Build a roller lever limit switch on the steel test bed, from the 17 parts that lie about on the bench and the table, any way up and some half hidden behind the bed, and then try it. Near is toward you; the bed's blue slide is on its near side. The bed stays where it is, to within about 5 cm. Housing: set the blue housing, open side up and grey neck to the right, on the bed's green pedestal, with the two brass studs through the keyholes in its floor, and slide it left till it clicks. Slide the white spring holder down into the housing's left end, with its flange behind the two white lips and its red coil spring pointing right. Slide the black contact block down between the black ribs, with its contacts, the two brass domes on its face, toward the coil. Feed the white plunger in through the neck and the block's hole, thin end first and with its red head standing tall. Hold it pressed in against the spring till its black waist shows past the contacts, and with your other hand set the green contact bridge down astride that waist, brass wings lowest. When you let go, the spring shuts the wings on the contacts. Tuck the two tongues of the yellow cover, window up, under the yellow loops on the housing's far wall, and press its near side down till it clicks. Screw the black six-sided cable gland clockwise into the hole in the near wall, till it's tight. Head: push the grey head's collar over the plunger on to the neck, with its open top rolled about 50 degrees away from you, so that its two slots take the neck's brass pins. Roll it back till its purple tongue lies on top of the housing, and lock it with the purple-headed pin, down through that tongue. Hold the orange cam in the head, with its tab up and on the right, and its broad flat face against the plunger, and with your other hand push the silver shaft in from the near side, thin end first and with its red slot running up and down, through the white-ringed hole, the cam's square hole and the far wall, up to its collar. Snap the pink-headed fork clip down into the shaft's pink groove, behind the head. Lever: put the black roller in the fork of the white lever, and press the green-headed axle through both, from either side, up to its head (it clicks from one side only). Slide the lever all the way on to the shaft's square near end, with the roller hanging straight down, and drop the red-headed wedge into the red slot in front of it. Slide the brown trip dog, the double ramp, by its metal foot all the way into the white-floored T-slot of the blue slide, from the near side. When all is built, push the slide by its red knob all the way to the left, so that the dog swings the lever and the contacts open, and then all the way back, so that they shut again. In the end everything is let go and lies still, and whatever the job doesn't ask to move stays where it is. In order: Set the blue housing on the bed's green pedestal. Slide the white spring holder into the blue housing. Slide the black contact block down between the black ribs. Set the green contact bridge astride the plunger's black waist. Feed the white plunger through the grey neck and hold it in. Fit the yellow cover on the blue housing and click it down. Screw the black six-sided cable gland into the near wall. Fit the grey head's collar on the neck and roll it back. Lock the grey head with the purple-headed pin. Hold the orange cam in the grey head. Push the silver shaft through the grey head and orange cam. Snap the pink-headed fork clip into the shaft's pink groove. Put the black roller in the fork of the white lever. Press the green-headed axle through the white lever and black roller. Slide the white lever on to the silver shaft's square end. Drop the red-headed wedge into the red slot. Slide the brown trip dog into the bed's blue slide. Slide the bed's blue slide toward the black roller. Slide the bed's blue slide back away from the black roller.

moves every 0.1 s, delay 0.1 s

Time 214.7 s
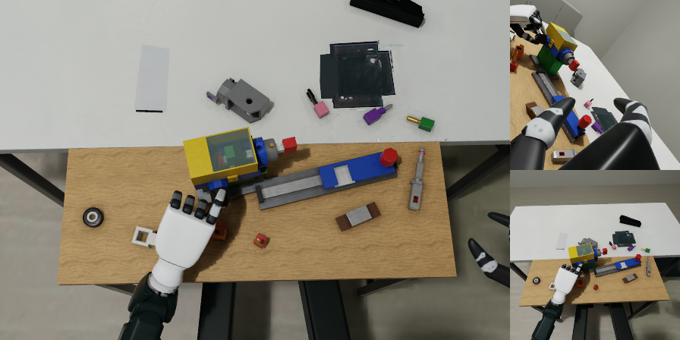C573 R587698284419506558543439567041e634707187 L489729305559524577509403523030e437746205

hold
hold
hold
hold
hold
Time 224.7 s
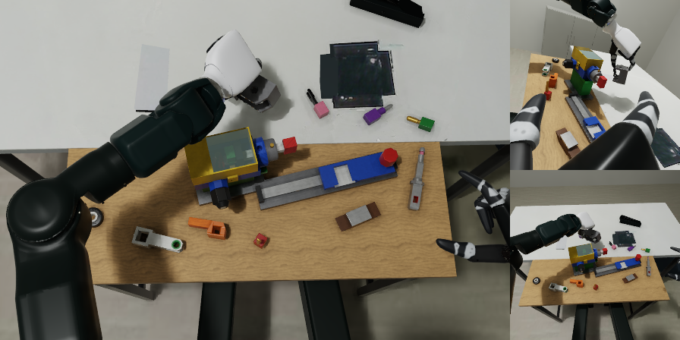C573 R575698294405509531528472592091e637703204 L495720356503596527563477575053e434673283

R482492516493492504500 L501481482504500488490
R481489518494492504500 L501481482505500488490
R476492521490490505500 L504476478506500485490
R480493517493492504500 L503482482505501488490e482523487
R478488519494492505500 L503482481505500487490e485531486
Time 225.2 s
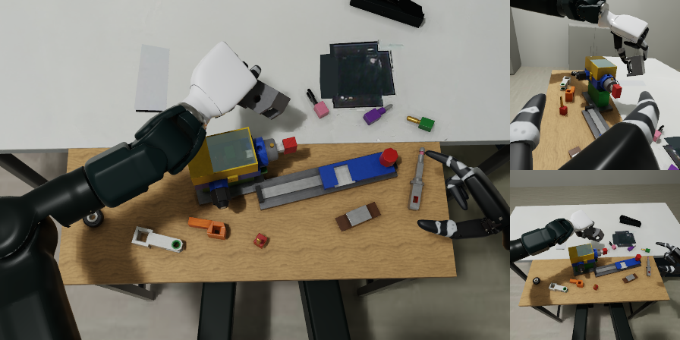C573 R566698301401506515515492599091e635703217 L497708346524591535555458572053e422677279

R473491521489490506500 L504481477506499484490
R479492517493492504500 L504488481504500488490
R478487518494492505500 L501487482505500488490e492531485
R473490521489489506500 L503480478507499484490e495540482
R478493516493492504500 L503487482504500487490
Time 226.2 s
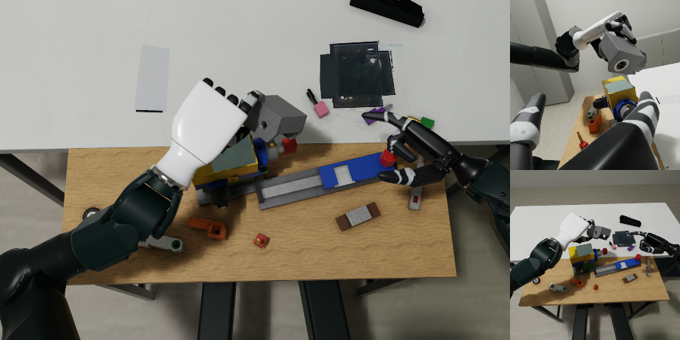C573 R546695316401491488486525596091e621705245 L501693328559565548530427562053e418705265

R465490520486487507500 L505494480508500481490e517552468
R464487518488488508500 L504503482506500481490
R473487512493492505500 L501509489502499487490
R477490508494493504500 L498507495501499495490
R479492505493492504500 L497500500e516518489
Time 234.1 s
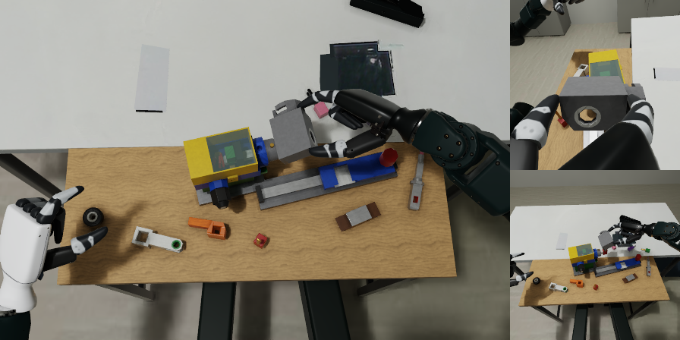C573 R523696324411540478482514597069e612679267 L442695291585512552469433567065e410733196

R508503502513499491490 L464510486495497490500e490486472
R509503503516499490490 L464510485495497487500e491486472
R507500502511500494490 L476509490496498492500
R508501502511499494490 L489507496497498497500
R510505503515498490490 L497501499
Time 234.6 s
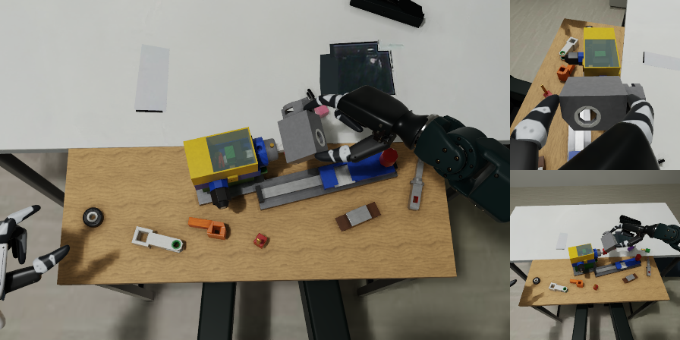C573 R526699324419556486481496598069e614676266 L426699285584502554456445571065e407728185

R510506503517498489490
R510505502517497490490
R510504502517496490490
R511505503517496490490
R511505503517495490490
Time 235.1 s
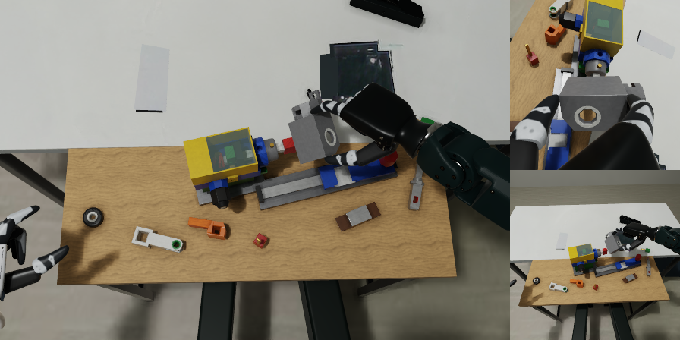C573 R530703325431573500473474593069e616674264 L426699285584501554456445571065e406728184

R510506502516495490490
R510506502516495490490
R510506502516494490490
R510506503516493490490
R510506503516493490490
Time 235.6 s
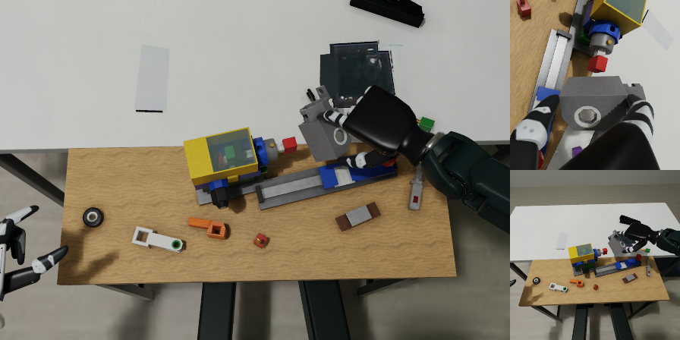C573 R534708325445582516457456579069e618672263 L426699285584501554455445571065e406728184

R510506503515492489490
R511506503514492489490
R510505504515492490490e503501497
R510505504515492490490e503501497
R510508503513491490490
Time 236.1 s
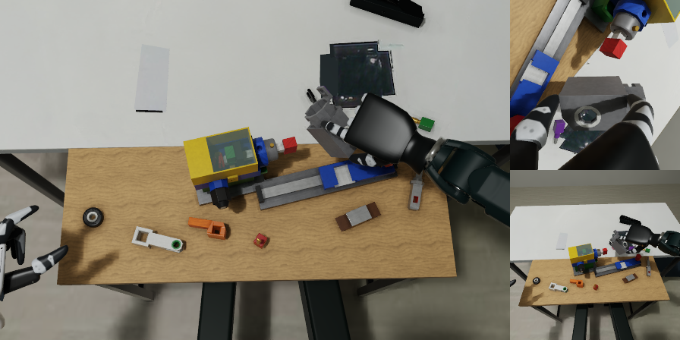C573 R538711326459585533435448555069e619671262 L426699285584501554455445571065e406728184

R511509503512491489490
R510508504512491488490
R508505504513490489490
R507504503513489489490
R507505503512489488490
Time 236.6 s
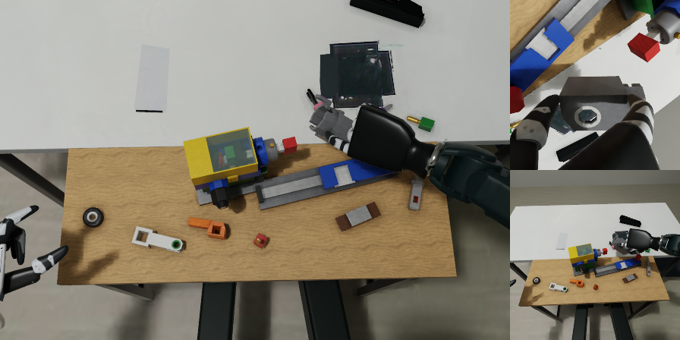C573 R542717326469584544416454530069e619670262 L426699285584501554455445571065e406728184

R507505503511489488490
R505503504511489488490
R504503504510489488490
R502503503510489487490
R500502502510488487490
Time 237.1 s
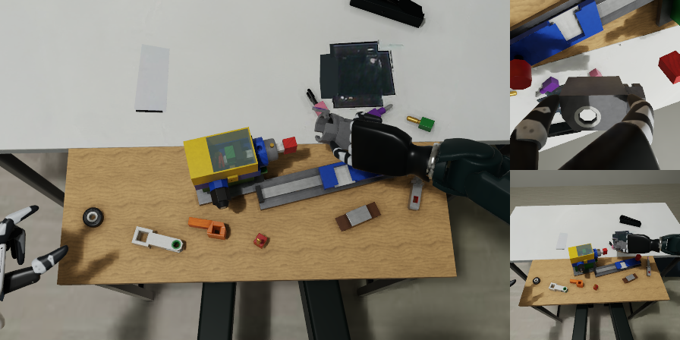C573 R545722326478582553405469507069e618667263 L426699285584501554455445571065e406728184

R497501501509488487490
R495500502509488487490e486480511
R492499501509488486490e483477512
R488492503507491491490
R484487504505495498490
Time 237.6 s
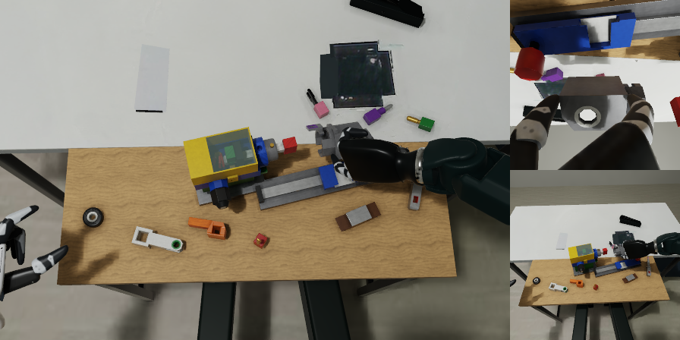C573 R546727324487580559401495485069e614662267 L426699285584501554455445571065e406728184

R489493502503498499490
R492498500502499498490
R493498500e491489505
R496499500e493490504
R497494503
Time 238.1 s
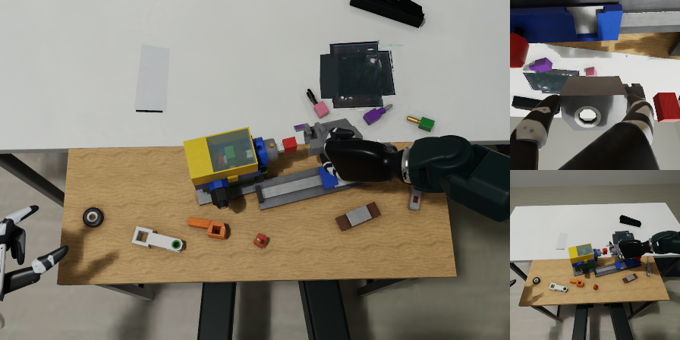C573 R541725324487578562402499480069e610659269 L426699285584501554455445571065e406728184

R497492504
R499496503
R499497502
R499498502
hold
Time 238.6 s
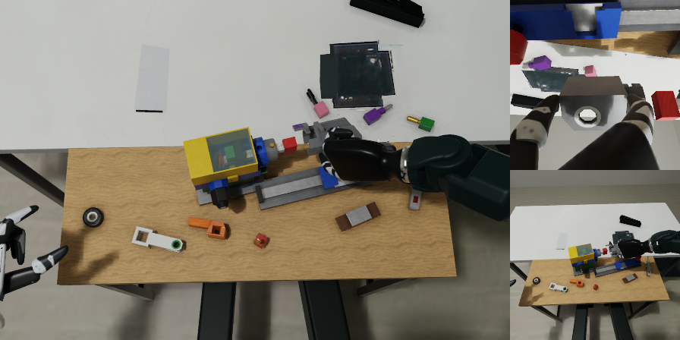C573 R540724325487577562402500480069e609657270 L426699285584501554455445571065e406728184

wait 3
R498500499
R495500498501499500490
R493500498
R493500497
R493500497
R493501498502499500490
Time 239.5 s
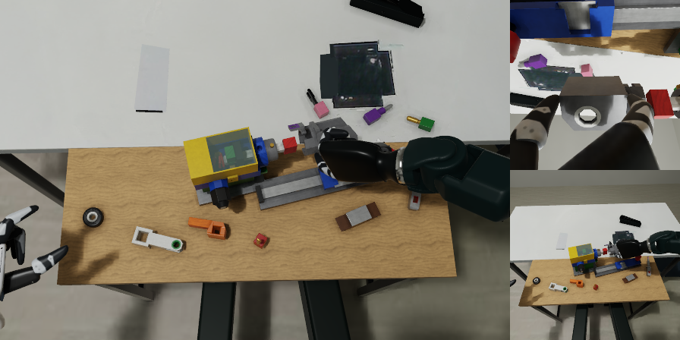C573 R538724324486577563402499480069e609657270 L426699285584501554455445571065e406728184

R494500498
R495501498e495495503
R497502498e495495503
R496500499
R495498499
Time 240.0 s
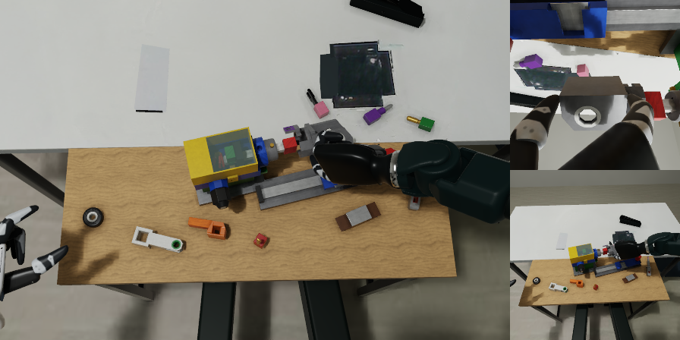C573 R536724324486576564402500479069e607656271 L426699285584501554455445571065e406728184

R496500498
R496500498
R495500498
R494500498
R493501497
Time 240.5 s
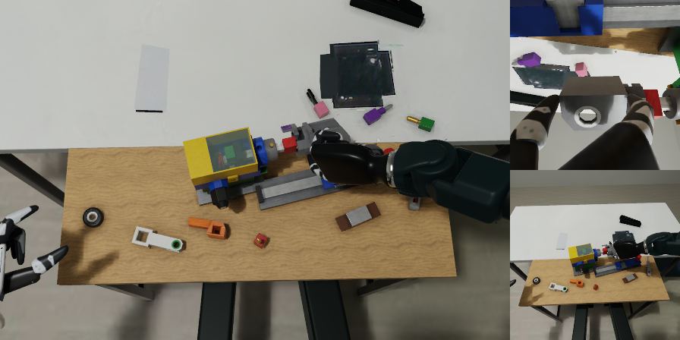C573 R535724324487575564402500480069e606656272 L426699285584501554455445571065e406728184

R492500496
R492500496
R500500500500500500490
hold
hold
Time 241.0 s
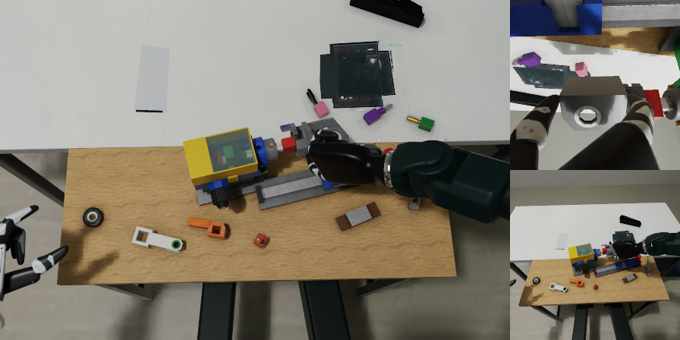C573 R535724324488575565402501481069e606656272 L425699285584501554455445571065e406728184

hold
R498500499
R498500499
R501500500
R504500501
R505500501
R508501500
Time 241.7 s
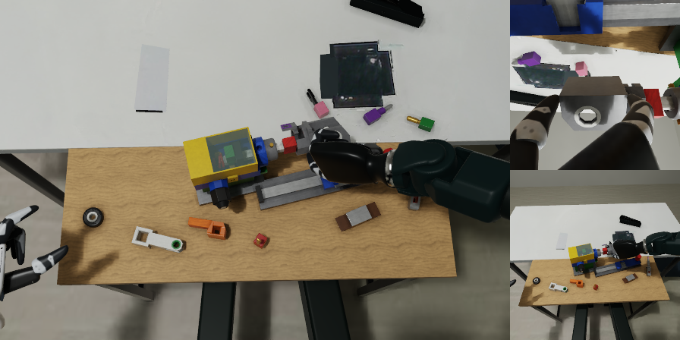C573 R535724324487575565402500480069e606656272 L425699285584501554455445571065e406728184

R509501499499499500490
R509501500
R508502502
R506503502
R505503501
